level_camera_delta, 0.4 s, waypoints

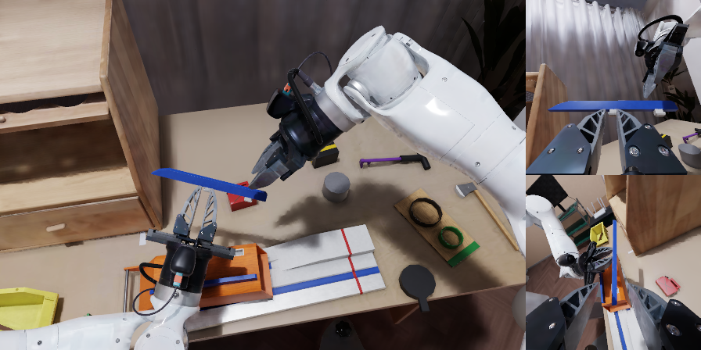R -5 549 355, -70 66 -28, 7 45 89, 45. L -98 584 339, 24 -33 92, 97 18 -19, 13. Camera 817, 0 84 55, 100 0 0

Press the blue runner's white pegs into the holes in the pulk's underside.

R500494506497502501499 L511497501506502500487
